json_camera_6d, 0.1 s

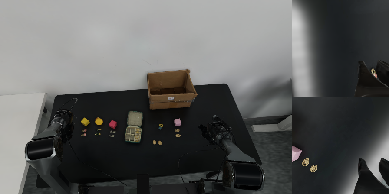R 340 222 948, 19 40 90, 65 63 -42, 26. L -434 219 987, -25 58 78, -2 -81 59, 22. Camera 1050, 1 -55 -83
{"right": {"position": [0.340, 0.222, 0.948], "rotation": [0.738, -0.660, 0.139, 0.647, 0.635, -0.423], "gripper": 0.026}, "left": {"position": [-0.434, 0.219, 0.987], "rotation": [-0.967, -0.131, -0.217, -0.023, -0.807, 0.590], "gripper": 0.022}}

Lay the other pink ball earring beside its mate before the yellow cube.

{"right": {"position": [0.340, 0.223, 0.948], "rotation": [0.739, -0.660, 0.139, 0.647, 0.635, -0.423], "gripper": 0.025}, "left": {"position": [-0.461, 0.226, 0.948], "rotation": [-0.968, -0.188, -0.167, 0.059, -0.816, 0.575], "gripper": 0.021}}
